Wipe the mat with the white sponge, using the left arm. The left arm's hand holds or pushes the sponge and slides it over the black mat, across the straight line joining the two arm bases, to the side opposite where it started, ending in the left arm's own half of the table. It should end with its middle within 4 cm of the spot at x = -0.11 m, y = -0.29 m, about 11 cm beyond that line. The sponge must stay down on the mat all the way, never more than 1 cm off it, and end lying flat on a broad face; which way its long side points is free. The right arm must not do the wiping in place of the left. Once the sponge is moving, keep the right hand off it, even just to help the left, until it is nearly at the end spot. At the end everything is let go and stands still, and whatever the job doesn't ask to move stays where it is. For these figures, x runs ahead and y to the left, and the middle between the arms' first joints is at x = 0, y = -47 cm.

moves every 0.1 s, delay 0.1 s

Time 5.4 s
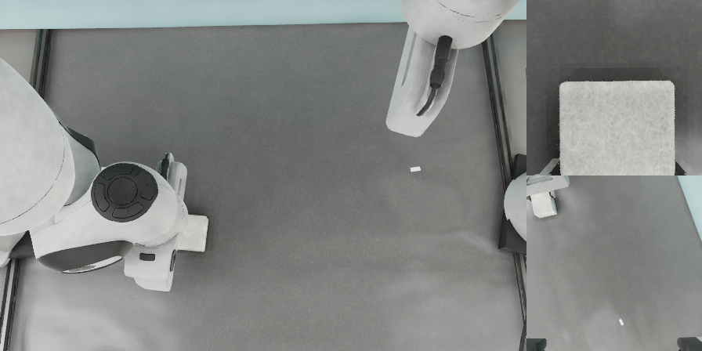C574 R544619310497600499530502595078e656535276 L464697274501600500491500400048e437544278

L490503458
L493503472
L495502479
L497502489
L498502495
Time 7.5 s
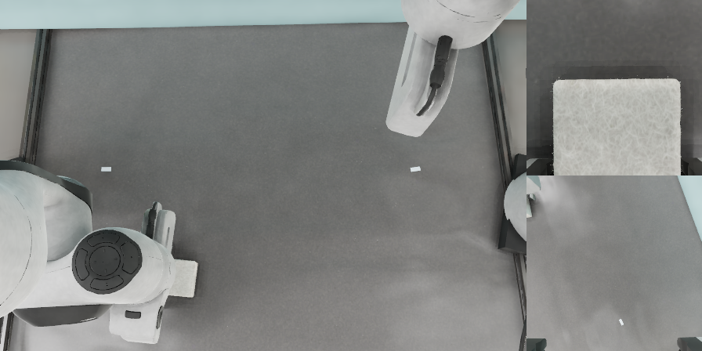C574 R544619310497600499530502595078e656535276 L461697258500600500491500400076e433544266

L499471500
L498466499
L498470499
L499476499
L500489502
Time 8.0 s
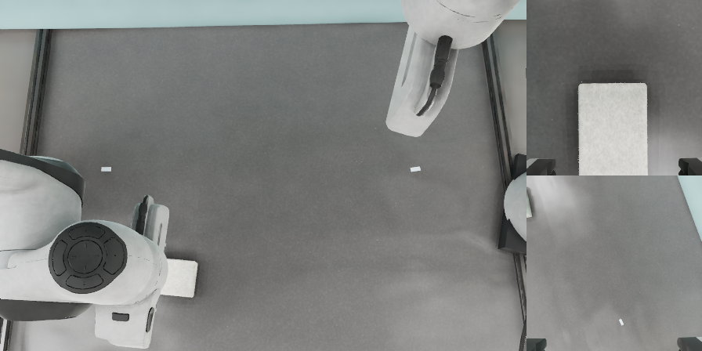C574 R544619310497600499530502595078e656535276 L461684257500600499490499400076e416534267

L500496501
hold
hold
hold
hold
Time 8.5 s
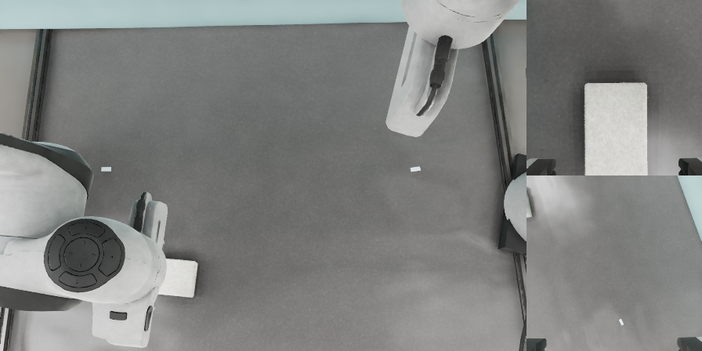C574 R544619310497600499530502595078e656535276 L461682258500600500491500400076e412533269

hold
hold
hold
hold
hold
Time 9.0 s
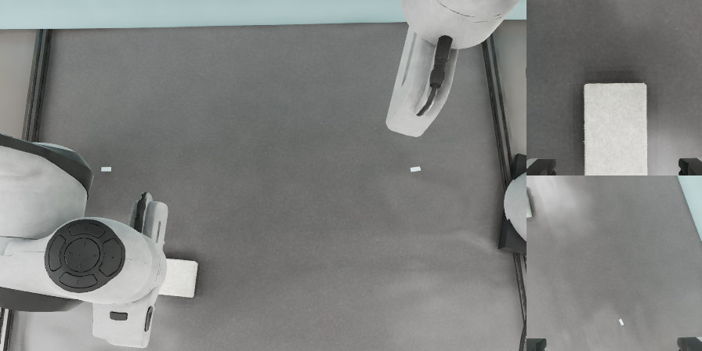C574 R544619310497600499530502595078e656535276 L461682258500600500491500400076e412533269

hold
hold
hold
hold
hold
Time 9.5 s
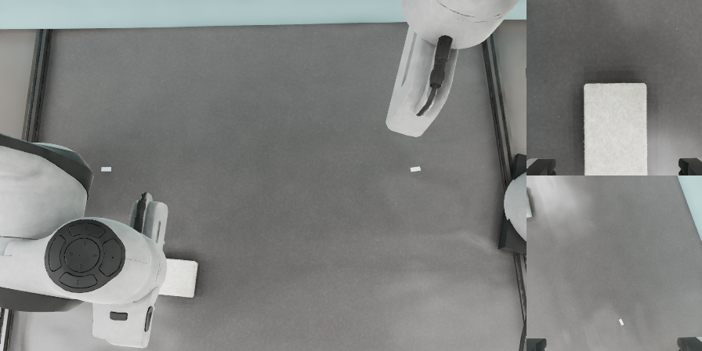C574 R544619310497600499530502595078e656535276 L461682258500600500491500400076e412533269

done
